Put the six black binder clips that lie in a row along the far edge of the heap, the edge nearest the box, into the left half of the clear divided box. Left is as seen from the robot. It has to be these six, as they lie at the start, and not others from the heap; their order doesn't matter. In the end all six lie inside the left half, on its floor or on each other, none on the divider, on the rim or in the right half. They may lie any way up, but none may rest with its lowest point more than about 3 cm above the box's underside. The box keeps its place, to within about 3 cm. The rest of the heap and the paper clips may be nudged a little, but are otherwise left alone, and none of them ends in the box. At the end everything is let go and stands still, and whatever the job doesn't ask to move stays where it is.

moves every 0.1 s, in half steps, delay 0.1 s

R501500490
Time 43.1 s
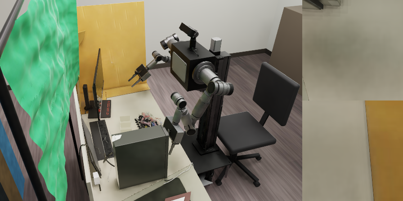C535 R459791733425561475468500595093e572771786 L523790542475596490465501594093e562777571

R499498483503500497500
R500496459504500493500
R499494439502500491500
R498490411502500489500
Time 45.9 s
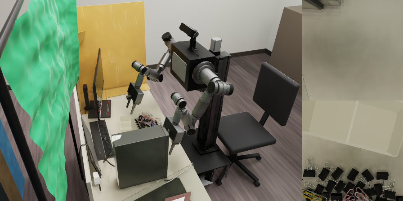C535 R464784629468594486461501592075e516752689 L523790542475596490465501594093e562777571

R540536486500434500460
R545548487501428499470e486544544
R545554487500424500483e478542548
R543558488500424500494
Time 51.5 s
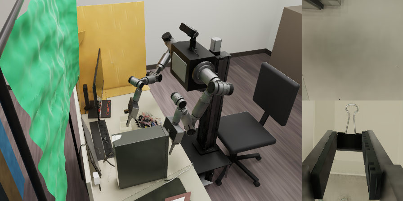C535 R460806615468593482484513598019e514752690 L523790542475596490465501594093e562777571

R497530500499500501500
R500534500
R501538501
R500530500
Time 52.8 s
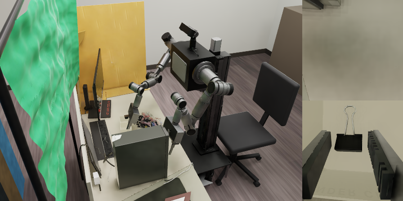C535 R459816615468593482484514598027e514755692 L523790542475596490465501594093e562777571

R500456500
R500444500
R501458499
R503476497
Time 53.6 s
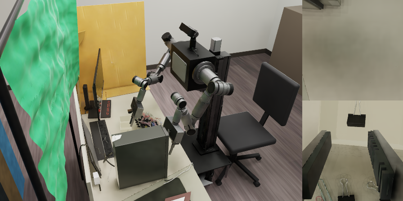C535 R468805616468593485478508597027e517753690 L523790542475596490465501594093e562777571

R579522502511486502500e526514502
R558524502509488502500e513514507
R528526502506492503500
R507524501
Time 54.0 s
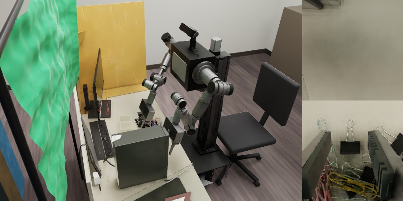C535 R483810616467594489468500595027e523756690 L523790542475596490465501594093e562777571

R501518501
R500512500
R500506500e486500503
Re486498503
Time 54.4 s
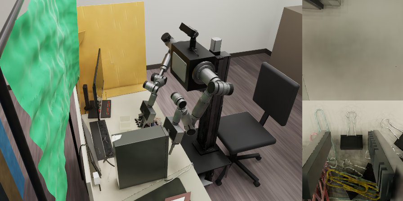C535 R484813616467594489467500594027e524758690 L523790542475596490465501594093e562777571

hold
hold
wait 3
R500506500499502499500
R499512501
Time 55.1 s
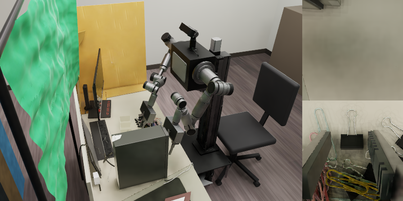C535 R484814616467594489467500595027e523758691 L523790542475596490465501594093e562777571

R499514501
R500514500
R500514500e487500502
R500514500e486500503
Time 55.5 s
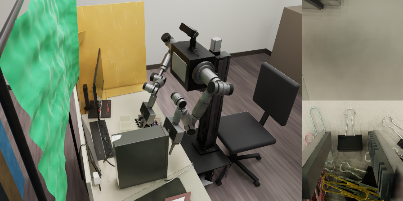C535 R484816616468594489468501595027e523758692 L523790542475596490465501594093e562777571

R499510501
R500506500
R500504500501500499485
R500502500501500499485
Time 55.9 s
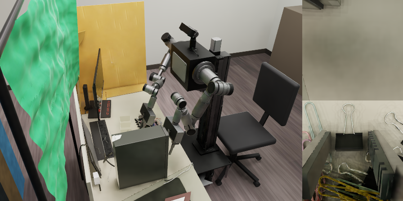C535 R484819617468594489468500595024e521759692 L523790542475596490465501594093e562777571

R500500500500500500492
R500500500500500500494
R500500500500500500494
R500498500500500500494
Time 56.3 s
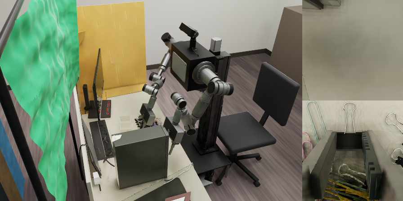C535 R484819616468594489468500595019e521759692 L523790542475596490465501594093e562777571

R500500500500500500504
hold
hold
hold
R500486500
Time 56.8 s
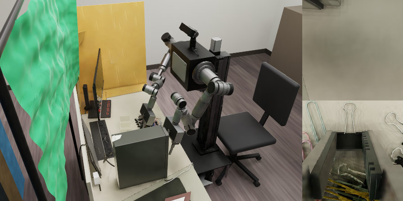C535 R484819616468594489468500595019e521758692 L523790542475596490465501594093e562777571

R500474500
R490458502500502500500
R480442504497504500500
R452442505496512499500
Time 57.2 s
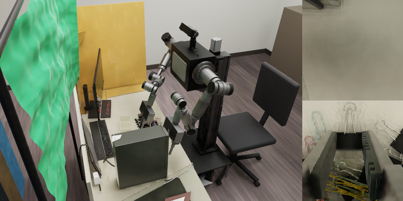C535 R482812617468594489469500595019e519757691 L523790542475596490465501594093e562777571

R428450510496516499500
R418474515494518500500
R420498513493518499500
R437506510494514500500
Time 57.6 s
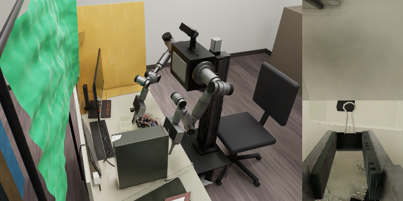C535 R468804619468594489480504598019e511752691 L523790542475596490465501594093e562777571

R455510507497510500500
R478506504
R493500502
hold
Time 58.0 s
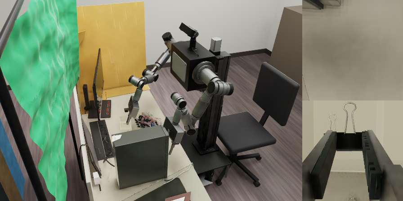C535 R459805621467594489487506599019e507751692 L523790542475596490465501594093e562777571

hold
R500506500
R501512499
R503520500
R501528501
R500530500
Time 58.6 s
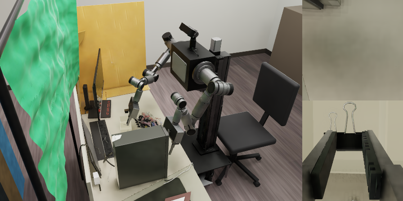C535 R460808620467594489487507599019e508752692 L523790542475596490465501594093e562777571

R500532500
R500526500
R501522501
R500512500499500501514
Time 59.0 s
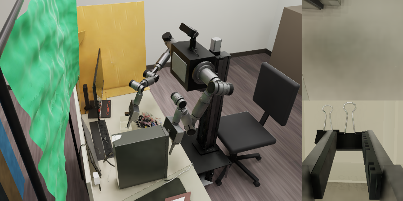C535 R460814620467594489486507599019e509753693 L523790542475596490465501594093e562777571

R499504501499500501508
hold
hold
hold
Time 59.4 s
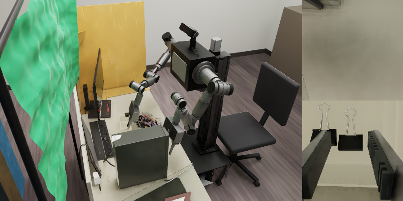C535 R460815620467594489487507599027e509754694 L523790542475596490465501594093e562777571

hold
R500486500
R500474500
R500462500
R500452500
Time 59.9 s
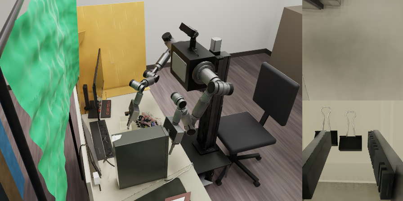C535 R460812621466594489487507599027e509754693 L523790542475596490465501594093e562777571

R501464499
R501478499500498500500
R511490502501478499500
R523498505503462500500
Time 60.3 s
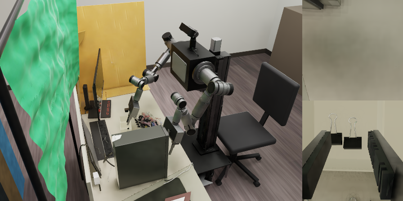C535 R460804620467593487483507598027e508753693 L523790542475596490465501594093e562777571

R534502513504446501500
R544502514504430501500
R547508516504426501500
R547514516504426501500e502536540
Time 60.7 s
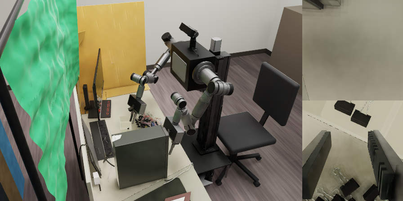C535 R468804622474594476440504580027e507760700 L523790542475596490465501594093e562777571

R542522514503434503500e503532535
R539526511503440503500
R526526507501462501500
R510526504500486500500
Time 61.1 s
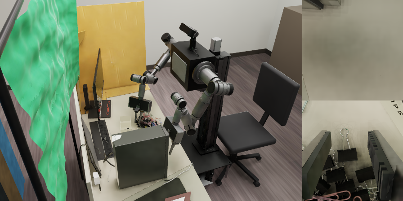C535 R477809625486594470410500543027e507766708 L523790542475596490465501594093e562777571

R504520501
R501514501
R500506500
hold
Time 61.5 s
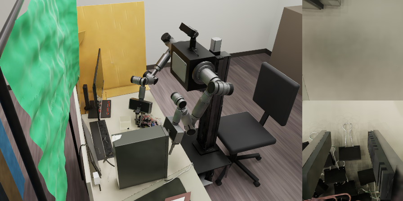C535 R478813625487594469408500539027e507768710 L523790542475596490465501594093e562777571

hold
hold
R501508499
R501514499
R501514499
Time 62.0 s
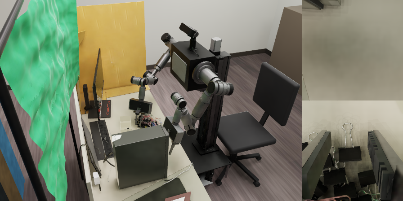C535 R478814625487594469408500539027e508768710 L523790542475596490465501594093e562777571

R500516497
R500516500
R500516500
R500512500
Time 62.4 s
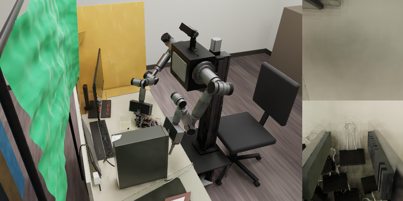C535 R478817625487594469408500539027e509769711 L523790542475596490465501594093e562777571

R501508501
R502504504
R502500507
R503500508
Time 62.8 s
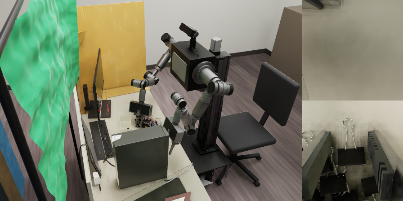C535 R479818625487594469408500539027e509770711 L523790542475596490465501594093e562777571

R505500507
R503500506
R502500504
R502500504500500500485
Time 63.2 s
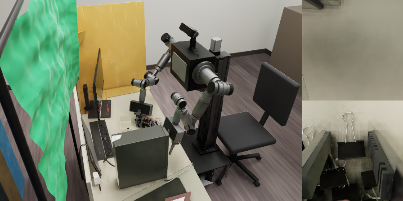C535 R479818626487594468408500539027e509771713 L523790542475596490465501594093e562777571

R501500501500500500485
R500500500500500500492
R500500500500500500494
R500500500500500500494
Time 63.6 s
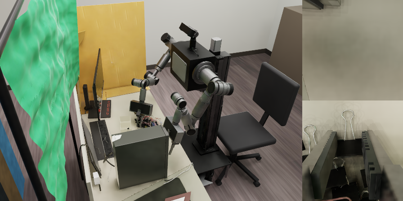C535 R479818627487594468408500539019e509771713 L523790542475596490465501594093e562777571

R500500500500500500494
R500500500500500500504
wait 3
R500488500
R500474500
R493458499499508499500
R487442496499514499500
R467442489499538499500
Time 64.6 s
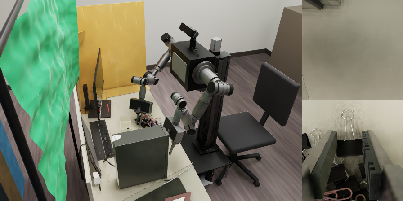C535 R479812627486594469410501543019e508769710 L523790542475596490465501594093e562777571

R448446482497562497500
R438466481497570497500
R437484480497574497500
R437498480496574499500
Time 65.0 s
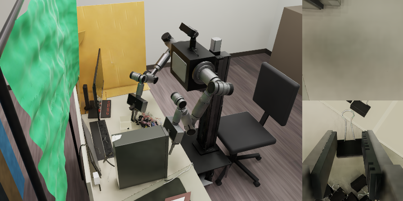C535 R467803624476594477440504580019e507761701 L523790542475596490465501594093e562777571

R438508478496574499500
R454510485497552500500
R473506488499530501500
R487504493500516500500
